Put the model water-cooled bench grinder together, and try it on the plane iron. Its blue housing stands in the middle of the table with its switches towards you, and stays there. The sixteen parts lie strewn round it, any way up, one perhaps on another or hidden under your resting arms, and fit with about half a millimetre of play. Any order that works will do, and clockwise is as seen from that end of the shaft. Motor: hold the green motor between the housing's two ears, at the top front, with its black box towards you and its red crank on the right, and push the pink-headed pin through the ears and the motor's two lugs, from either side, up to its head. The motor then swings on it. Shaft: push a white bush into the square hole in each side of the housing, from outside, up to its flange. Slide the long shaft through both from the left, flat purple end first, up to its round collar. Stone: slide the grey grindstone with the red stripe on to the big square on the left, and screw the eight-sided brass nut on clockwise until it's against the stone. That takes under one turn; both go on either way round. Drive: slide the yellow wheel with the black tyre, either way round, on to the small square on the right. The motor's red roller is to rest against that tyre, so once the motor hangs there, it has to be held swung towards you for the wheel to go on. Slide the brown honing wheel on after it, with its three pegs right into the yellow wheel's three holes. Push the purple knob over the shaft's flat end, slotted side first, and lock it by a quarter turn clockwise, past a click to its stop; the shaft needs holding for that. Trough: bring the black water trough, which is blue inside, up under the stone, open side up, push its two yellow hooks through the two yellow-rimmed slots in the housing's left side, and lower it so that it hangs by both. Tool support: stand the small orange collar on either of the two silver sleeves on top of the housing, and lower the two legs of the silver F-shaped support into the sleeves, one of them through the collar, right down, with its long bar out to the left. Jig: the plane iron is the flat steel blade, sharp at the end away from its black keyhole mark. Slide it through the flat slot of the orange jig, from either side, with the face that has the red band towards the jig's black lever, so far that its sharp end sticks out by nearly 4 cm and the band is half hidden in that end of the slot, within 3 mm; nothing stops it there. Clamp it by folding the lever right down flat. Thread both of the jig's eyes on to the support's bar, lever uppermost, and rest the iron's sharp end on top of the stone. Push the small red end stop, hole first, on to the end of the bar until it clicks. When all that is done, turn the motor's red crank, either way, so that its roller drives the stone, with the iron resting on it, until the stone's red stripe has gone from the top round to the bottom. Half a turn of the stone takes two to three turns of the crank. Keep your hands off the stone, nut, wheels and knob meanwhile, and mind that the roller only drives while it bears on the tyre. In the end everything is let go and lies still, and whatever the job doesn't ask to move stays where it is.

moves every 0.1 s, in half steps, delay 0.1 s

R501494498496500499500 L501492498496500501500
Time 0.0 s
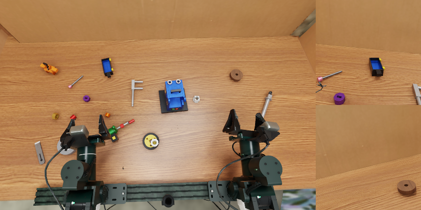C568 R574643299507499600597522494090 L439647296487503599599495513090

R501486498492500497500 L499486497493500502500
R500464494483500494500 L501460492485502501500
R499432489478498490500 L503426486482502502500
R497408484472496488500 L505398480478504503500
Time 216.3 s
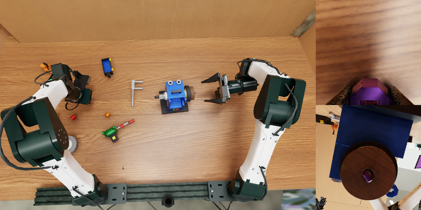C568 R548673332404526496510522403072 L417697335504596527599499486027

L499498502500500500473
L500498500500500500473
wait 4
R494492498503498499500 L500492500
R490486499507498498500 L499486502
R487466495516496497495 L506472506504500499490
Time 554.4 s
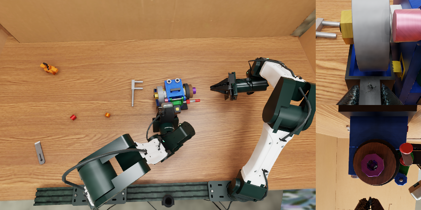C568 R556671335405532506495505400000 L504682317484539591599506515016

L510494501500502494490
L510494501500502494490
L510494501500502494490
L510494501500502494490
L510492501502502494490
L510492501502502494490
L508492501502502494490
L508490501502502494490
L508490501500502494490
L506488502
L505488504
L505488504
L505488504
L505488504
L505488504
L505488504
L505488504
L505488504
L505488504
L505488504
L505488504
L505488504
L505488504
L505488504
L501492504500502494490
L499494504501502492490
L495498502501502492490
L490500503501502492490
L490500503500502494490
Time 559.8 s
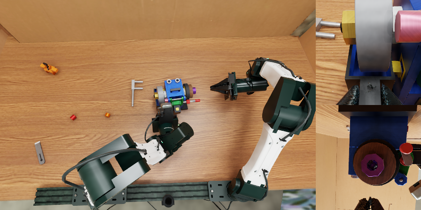C568 R556671335405532506495505400000 L504682317486538591599503514016

L489494502496502494490
L489496502
L489496502
L489496502
L489496502
L489496502
L489496502
L489494502
L489496502
L489496502
L489496502
L489496502
L487494502496502494490
L483494500496502494490
L485494501496502494490
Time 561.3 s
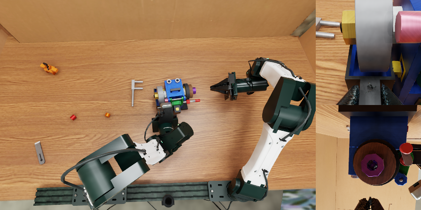C568 R556671335405532506495505400000 L503682317487539591599502513016

L485496501
L485494501
L485494501
L483494500
L483494500
L483496500
L482496502
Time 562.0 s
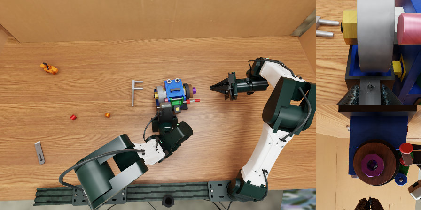C568 R556671335405532506495505400000 L503682318488540591599500513016

L483498500
L484502497
L484504497
L486504497
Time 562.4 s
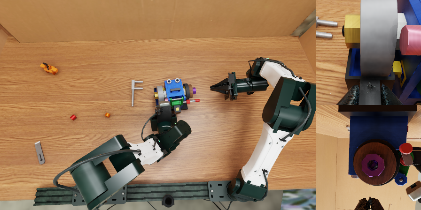C568 R556671335405532506495505400000 L503681318490541591599497512016

L488504498
L490506499
L490506499
L491504497
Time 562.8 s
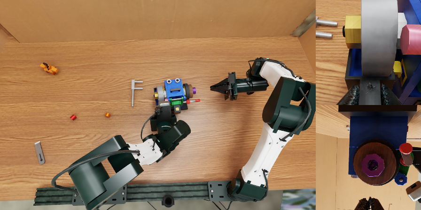C568 R556671335405532506495505400000 L503681318491541591599498511016

L492504497
L492504497
L492504499
L492504499
L494504500
L494502498
L494502498
L494502500
L496502501
L496504499
L496502499
L496502499
L496502499
L496502501
L496502501
L496502499
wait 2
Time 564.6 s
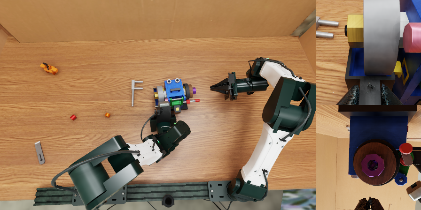C568 R556671335405532506495505400000 L503681318490541591599499512016

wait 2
L503504499
L505504498501500503490
L507504498
L506506500502498505490
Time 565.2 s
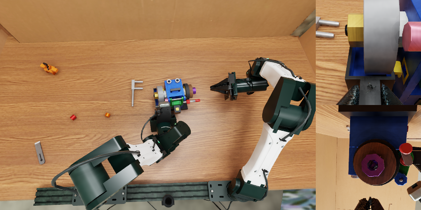C568 R556671335405532506495505400000 L503681317490541591599499512016

L504506501
L503504503
L507502504
L507502504
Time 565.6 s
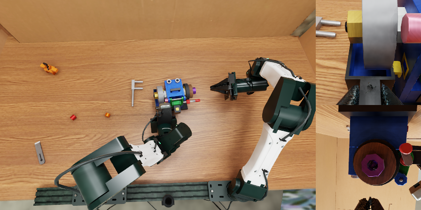C568 R556671335405532506495505400000 L503681316488540591599501512016

L507502504
L507500504
L507498504
L507496504
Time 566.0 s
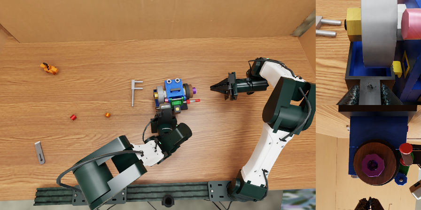C568 R556671335405532506495505400000 L503682316488540591599502513016

L507496504
L508496503
L506498502
L506500502
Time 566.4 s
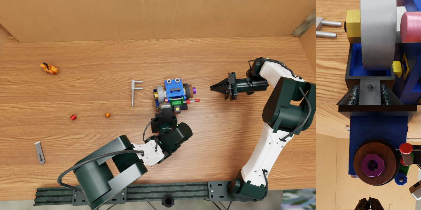C568 R556671335405532506495505400000 L503682317487539591599502513016

L506500502
L506500502
L504500499
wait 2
L503502499
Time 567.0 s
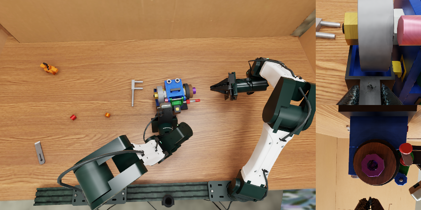C568 R556671335405532506495505400000 L503682317488539591599501513016

L502500501
L502500501
L504500501499500497490
L504500501
